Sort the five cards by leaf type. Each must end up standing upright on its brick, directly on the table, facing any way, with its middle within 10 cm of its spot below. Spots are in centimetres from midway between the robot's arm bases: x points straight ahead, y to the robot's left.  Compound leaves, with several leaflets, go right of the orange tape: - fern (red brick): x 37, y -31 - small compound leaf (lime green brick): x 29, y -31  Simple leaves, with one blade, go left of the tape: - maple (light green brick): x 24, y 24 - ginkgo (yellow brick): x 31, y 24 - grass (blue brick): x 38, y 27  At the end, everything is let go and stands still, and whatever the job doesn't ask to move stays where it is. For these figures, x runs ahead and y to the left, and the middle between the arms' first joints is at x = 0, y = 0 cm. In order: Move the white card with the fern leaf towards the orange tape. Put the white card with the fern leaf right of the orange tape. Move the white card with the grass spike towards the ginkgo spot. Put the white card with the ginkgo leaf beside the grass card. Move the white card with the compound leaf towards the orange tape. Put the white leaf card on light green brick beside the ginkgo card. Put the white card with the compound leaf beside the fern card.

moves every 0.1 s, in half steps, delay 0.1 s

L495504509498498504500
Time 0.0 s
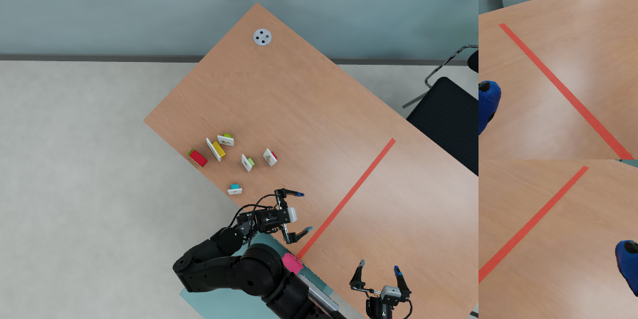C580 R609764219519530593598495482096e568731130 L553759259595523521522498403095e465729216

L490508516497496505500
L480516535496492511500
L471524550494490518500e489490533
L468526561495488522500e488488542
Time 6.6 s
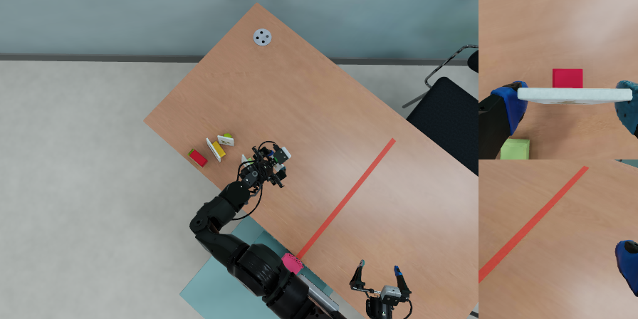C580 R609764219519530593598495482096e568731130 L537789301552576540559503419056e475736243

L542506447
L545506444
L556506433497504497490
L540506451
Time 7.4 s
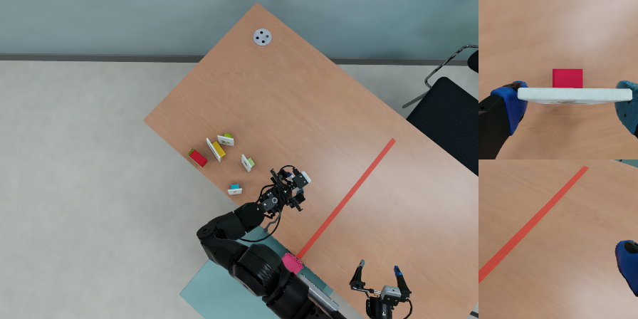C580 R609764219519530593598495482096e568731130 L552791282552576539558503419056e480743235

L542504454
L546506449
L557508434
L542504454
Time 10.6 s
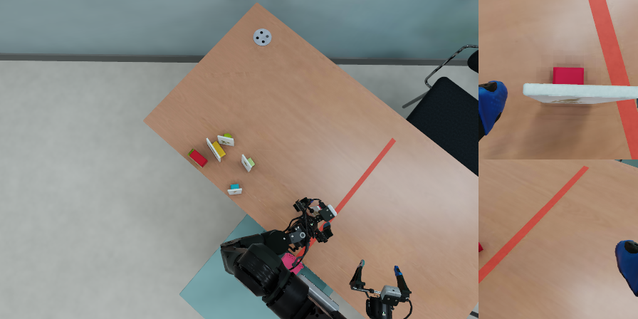C580 R609764219519530593598495482096e568731130 L572799259554575539557502418086e494751225

L503500495
hold
hold
R495502504497498500500 L492500491498498501500
R491506511496494501500 L482502481
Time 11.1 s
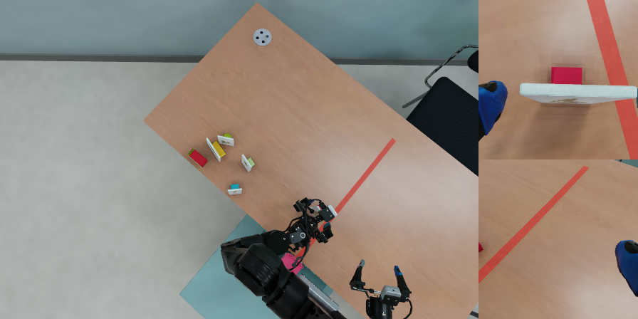C580 R609765219519531593598495482096e569731130 L572800258554575538557501418086e493751223

R481508521493488501500 L460500471497492503500
R475512529489484499500 L442500468497486503500
R470512533489482499500 L428496477495482504500
R469512534489480499500e537508510 L423494489495478504500
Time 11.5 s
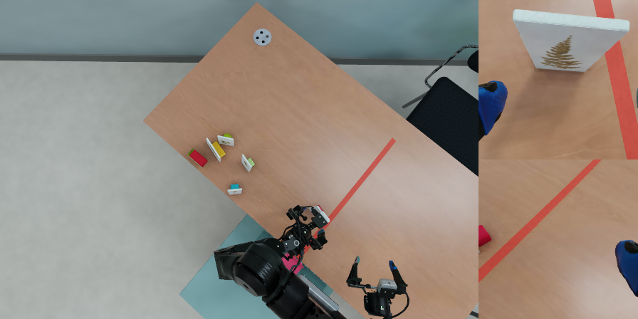C580 R605768223510538592599495491096e572733132 L563800251549578539563499423086e487748219

R472508529490482498500e536506509 L435490500497480503500
R475508526490484498495 L434488506495480504500
R475510529490484501495 L429484518495478504500e468470462
R473510530490484501500 L427482522495478504500e471468459
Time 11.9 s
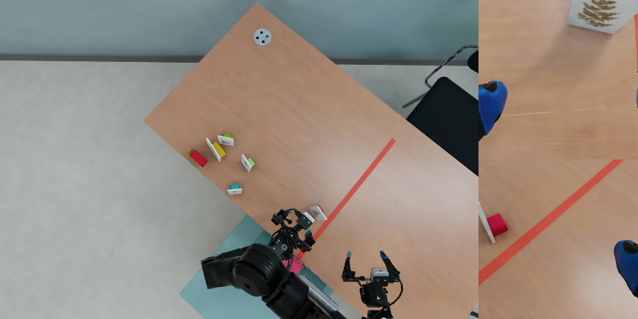C580 R599770229500546589600494503092e578735135 L549798252541580543574498433086e479742213

R473510530490484501487 L427482519493476504496
R472512529489484499488 L429482518493476504500
R475512529489484499493e535512526 L427482522494476505500
R473512530490484501487e536512527 L426482523494476505500
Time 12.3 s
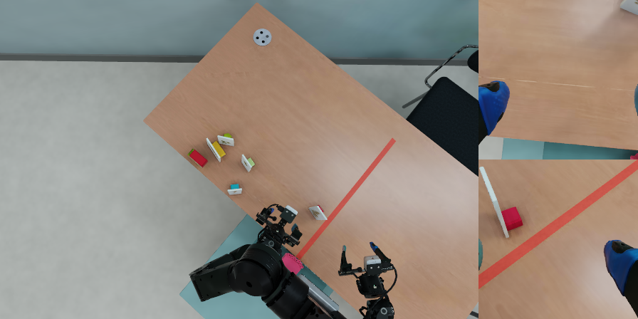C580 R594773234490553584599495515080e582739140 L535795254532584544584495447083e474736207

R476514528489484499487 L426480523497476505500e484468469
R473514527489484499493 L426480523497478505500e490470466
R473512530490484501487 L427480519493476504500
R473512530490484501488 L427480522494476505500
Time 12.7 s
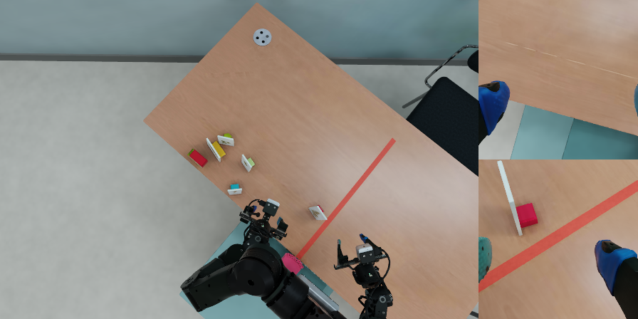C580 R589777239482561578596496526063e587741146 L520792258522587545592496462083e470730202

R475512529490484501493e529510541 L429480521494478505500
R472512529488484502487e533506543 L427480522494478505500
R475514529487484500487 L427478525495478507500
R476514528489484499493 L432478525497478505500
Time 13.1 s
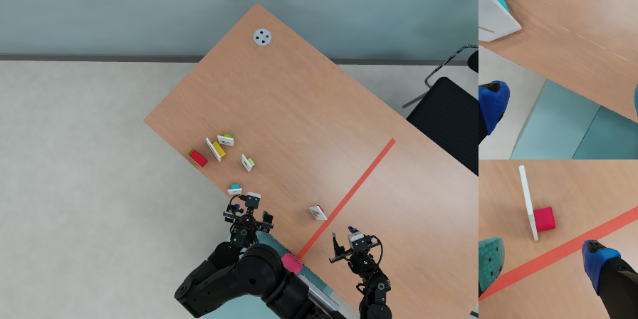C580 R584780245474567569593499536045e591744155 L505789261512590542598497479083e468726200

R470514533489482499500 L442472533497476505500e501502502
R470514530487482500500 L454468539494476505500
R476510528490484501500e526498546 L467466541497480503500
R482510523492488499500e529492538 L482468538500484503500
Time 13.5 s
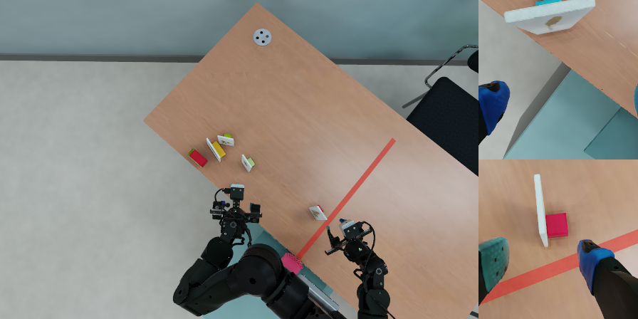C580 R578782251465572560588503547045e593746164 L495784266503593538600499495083e468726201

R487510516493490498500 L493472535500486503500e508528525
R489508512494492500500 L501476533501490502500e514532523
R488504510496494501500 L500478528501492502500
R491504511496494501500 L500482521500494500500
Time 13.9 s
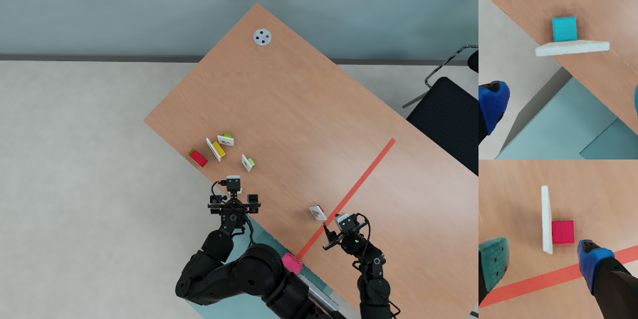C580 R576784253463575555586504551045e596745170 L494781271498594535600500504083e469730206

R494502505e519490513 L499486517
R494502505e522488510 L502488514501496502500e514520507
R498504504497498497500 L503488513e516524510
R497504505496496498500 L505486519503494500500
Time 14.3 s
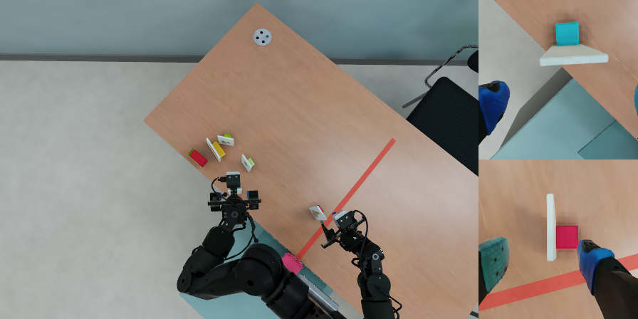C580 R574785254461575553584505554045e598744172 L494779273497594535600501506083e469732209

R497502505 L503488516501494502500
R494500505 L502490514
R496500501e512492505 L501492510
Re512492505 L500496506
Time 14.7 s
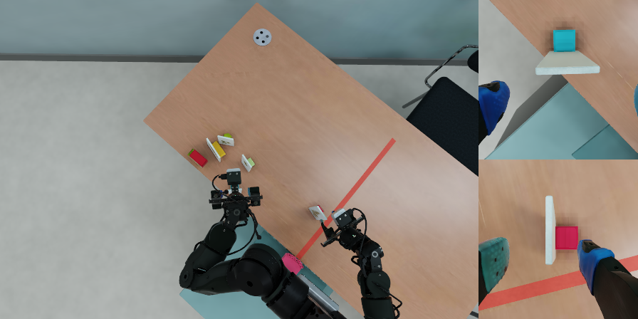C580 R573785255460576552584506555045e599744174 L495777275496594535600502508083e470734211

L501496504
L500496506
L498496504
L498496504
L500496503
L501498504
L498498504
L498496504
L500496503
L500498503
L498498504
L498496504
L500496503
L500498503
L498498504
L498496504
L500496503
L500498503
L498498504
L498496504
L498496504
L500496503
L500498503
R500508503 L498506504
R500514506 L497512505502498499500
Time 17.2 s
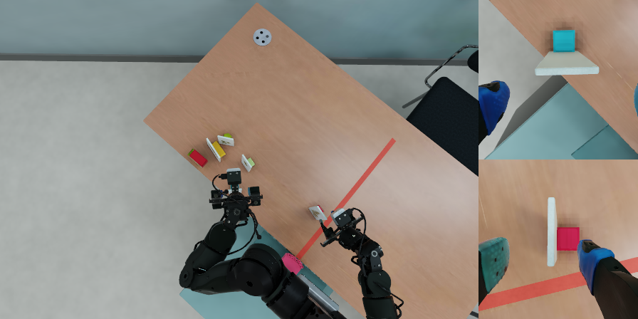C580 R574785255461576552584506554045e599743174 L495777275495594535600502509083e471734211

R496532511 L496528508
R489542517 L496544508500496500500
R486552514 L499550508e535530492
R486554514e492502528 L499550508500496500500e539534491
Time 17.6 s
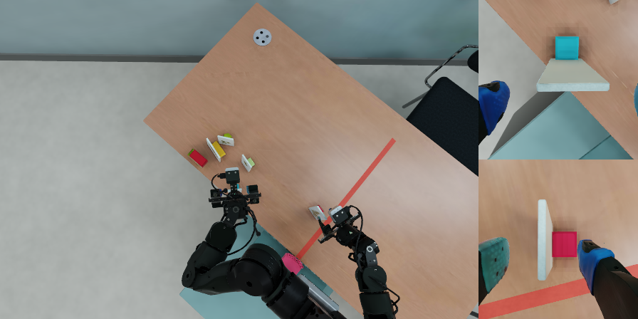C580 R573793258461576553584506554045e598744177 L493785277494593536599502511083e473737210

R489542509e498498523 L504538507
R494530505 L503526503
R497514503499500498460 L503512503500500500460
R497504503498500501460 L501504502500500500460e510508497
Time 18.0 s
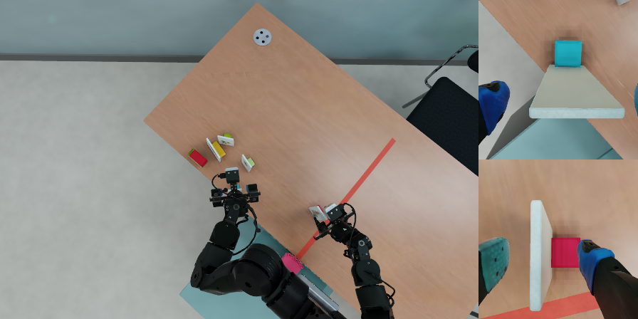C580 R571799259461576552584506554030e597744180 L494790277494593535599501513069e477740209

R498500501500500500471 L500500503503500500460e510506497
R498500501500500500491 L501500502502500499460
L500500500500500500460
L498498501500500500460
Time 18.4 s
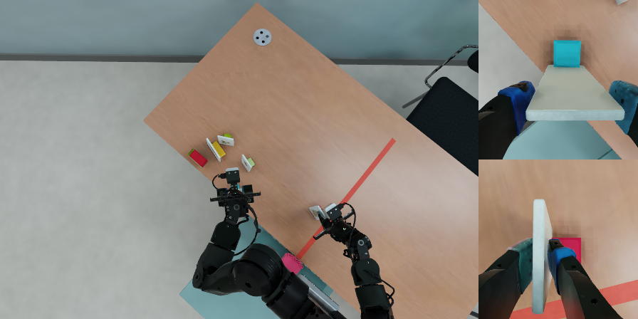C580 R571799259461576552584506554005e597744180 L494791277494593536599501512048e478741209

L498498501500500500460
R503486497 L500486503
R507474496 L500472503
R517454496 L500452506
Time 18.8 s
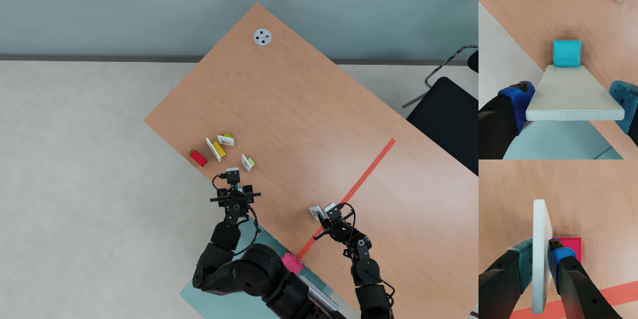C580 R571797259460576551584507554005e598744180 L494789277495594535599501512048e478740209

R526442494 L498438507
R517458499 L498456507
R507482502 L498480507e503502500
L498494501e507504499
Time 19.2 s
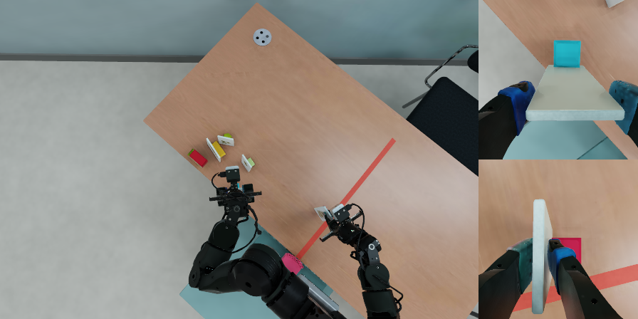C580 R574789258461576552584506554005e600742178 L494782277495594535599501512048e476739210

L500496506
L500496503
L500496503
L500496503
L498496504
L500496503
L500496503
L500496503
L498496504
L498496504
L500498503
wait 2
R510500494500504500496 L507500499501504502490
R524498488500510500496 L517502496501508502490
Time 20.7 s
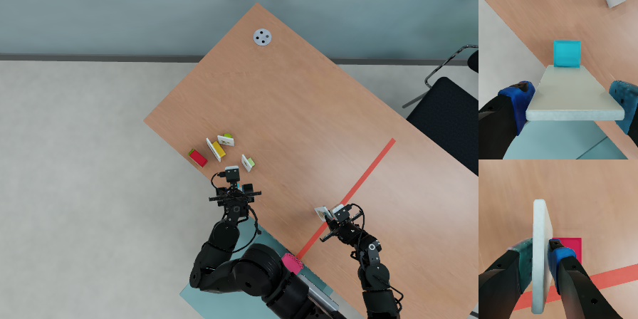C580 R575789258461576552584506554005e601742176 L494781277494593536599502512048e477740210

R549498480500518500496 L537508495500516500490
R561500473500524500496 L549510496499520498490
R547500481500518500496 L538506499500516497490
R544500481500518500496 L537502510503518500490
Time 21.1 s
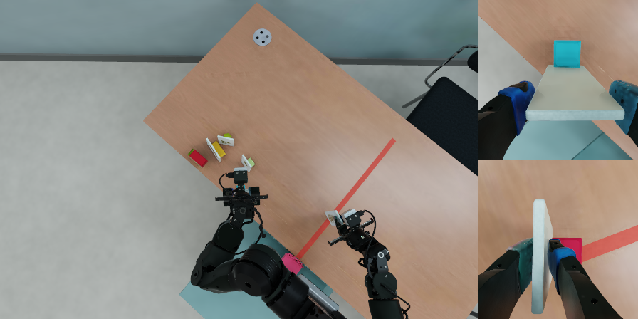C580 R586789253469577556590505543005e603740170 L501783276499594535600501502048e477741212

R554498478501522502496 L544502518501522502490
R571500467499526498496 L554504520500524500490
R546500480500516500496 L532504513501514502490
R540500482503516500496 L532502523500516500490
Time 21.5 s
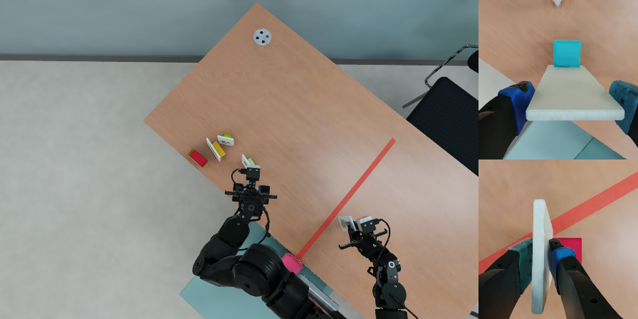C580 R597788249477577560595505530005e605738164 L510784279503593537599501489048e479743218

R553500476501522502496 L541500533498520501490
R571504467497528500496 L552496543501522502490
R547500481499518498496 L533498527501514502490
R544504481500516500496 L532498528501514502490
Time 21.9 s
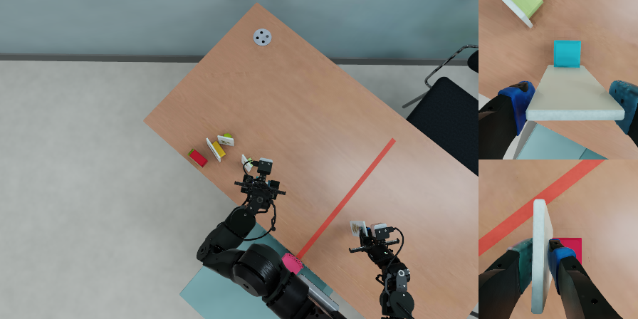C580 R607788244486577563599505516005e606736159 L518783286508593536597501477048e481745227

R556504477500522500496 L540500535498520501490
R573506465499528498496 L550498544500522500490
R546504477500518500496 L530498530501514502490e501490548
R545508478500518500496 L532500528501510502490e501488548
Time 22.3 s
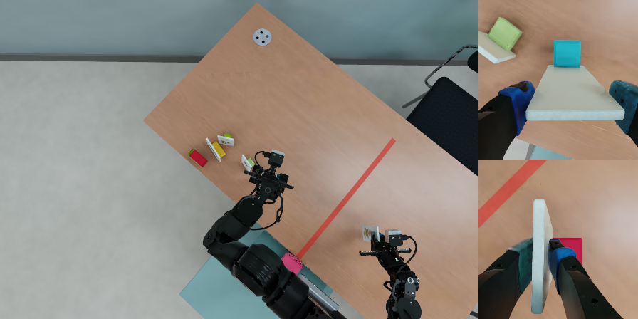C580 R618788239495576564600505502005e606734156 L527783292513593534594500465048e485746236

R559510477500522500496 L535504539500510503490
R572514468497526500496 L547504547500512500490
R550510479499518498496 L528502531500508500490
R546512480499518498496 L528504531500504500490
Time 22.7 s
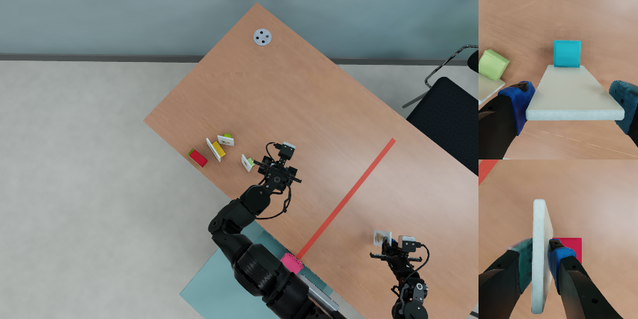C580 R629790235503576565599505489005e606733155 L534784299514593534591501459048e490744245

R558516475500522500496 L536510537e526488543
R572518471500528500496 L547508547502504499490e537486550
R547514481500518500496 L523506533
R541514484500516500496 L520508530
